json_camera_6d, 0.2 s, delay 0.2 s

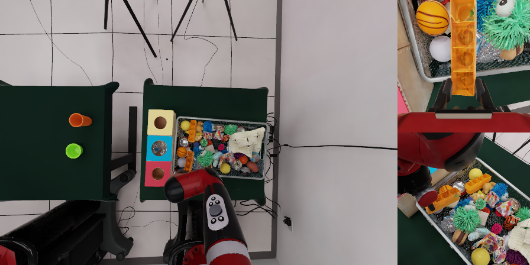R -63 208 880, 8 1 100, 98 17 -8, 30. Camera 1036, 2 0 -100
{"arm": {"position": [-0.063, 0.208, 0.880], "rotation": [0.173, -0.985, -0.003, 0.982, 0.173, -0.077], "gripper": 0.030}}

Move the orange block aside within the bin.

{"arm": {"position": [-0.057, 0.203, 0.856], "rotation": [0.160, -0.970, -0.184, 0.984, 0.171, -0.045], "gripper": 0.000}}
